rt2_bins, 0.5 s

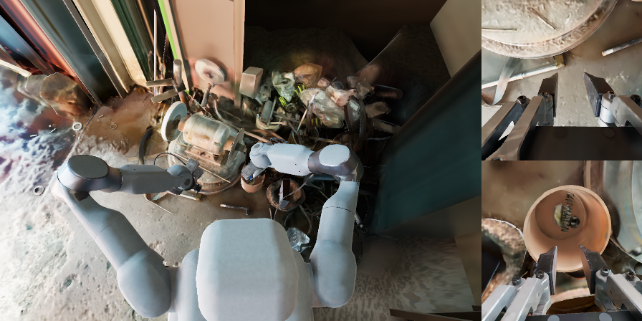R 514 -90 171, 13 3 -99, 75 65 12, 27. L 424 192 236, 19 -9 -98, -50 -86 -2, 29. Camera 10 18 1503, 39 -3 -92, -3 -100 2

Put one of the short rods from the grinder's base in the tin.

0 100 111 159 128 128 128 188 142 128 115 128 124 163 219
